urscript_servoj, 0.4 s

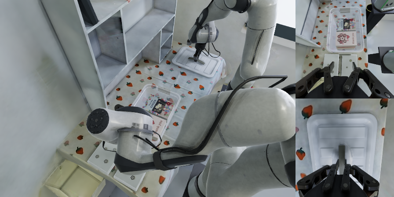R joints -3 17 -32 -149 28 161 -56, 329 -581 25, 1 0 -100, -7 -100 0, 23. L joints 5 -23 7 -151 -19 123 112, 388 309 242, 0 -34 -94, -100 0 0, 69. Camera 153 578 989, 28 -53 -80, -89 -46 0
servoj([-0.0585, 0.2988, -0.5620, -2.5958, 0.4818, 2.8089, -0.9824]) # right
rq_move(189) # right
servoj([0.0796, -0.3975, 0.1240, -2.6281, -0.3374, 2.1478, 1.9565]) # left
rq_move(53) # left

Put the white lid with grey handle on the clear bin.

servoj([0.1716, -0.0951, -0.8216, -2.7095, -0.1496, 2.6262, -0.5303]) # right
rq_move(255) # right
rq_move(52) # left
